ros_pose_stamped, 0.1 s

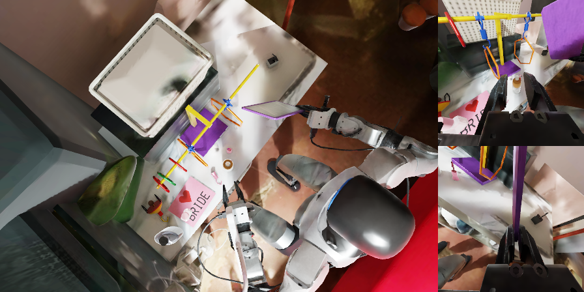R 218 -218 96, 88 19 -44, 40 -80 45, 5. L 234 101 168, 77 -59 -26, -60 -80 1, 24. Camera 246 141 1170, 8 -11 -99, -78 -63 0
right_pose: {position: {x: 0.2180, y: -0.2181, z: 0.0961}, orientation: {x: 0.794, y: 0.303, z: 0.521, w: 0.082}}
right_gripper: {position: 0.0051}
left_pose: {position: {x: 0.2340, y: 0.1012, z: 0.1676}, orientation: {x: 0.752, y: -0.249, z: 0.577, w: 0.198}}
left_gripper: {position: 0.0242}

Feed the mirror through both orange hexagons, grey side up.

right_pose: {position: {x: 0.2281, y: -0.2382, z: 0.1107}, orientation: {x: 0.769, y: 0.347, z: 0.516, w: 0.149}}
right_gripper: {position: 0.0000}
left_pose: {position: {x: 0.2341, y: 0.1014, z: 0.1676}, orientation: {x: 0.751, y: -0.249, z: 0.578, w: 0.197}}
left_gripper: {position: 0.0238}
